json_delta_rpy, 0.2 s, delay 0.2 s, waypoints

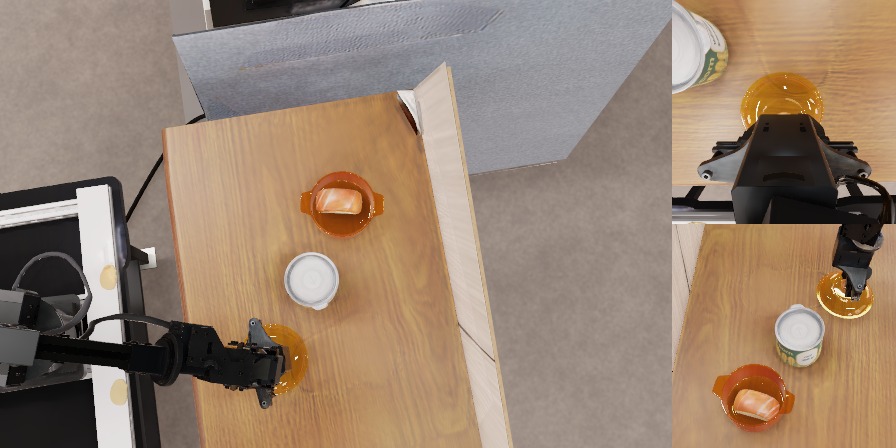R 278 -60 44, 8 0 -100, 4 -100 1, 22. Camera 364 -52 915, 2 17 -99, 99 -12 0

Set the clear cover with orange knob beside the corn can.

{"arm": {"position": {"x": 0.5, "y": 4.0, "z": -16.0}, "rotation": {"roll": -0.3, "pitch": 3.9, "yaw": 0.0}, "grip": 0.00}}
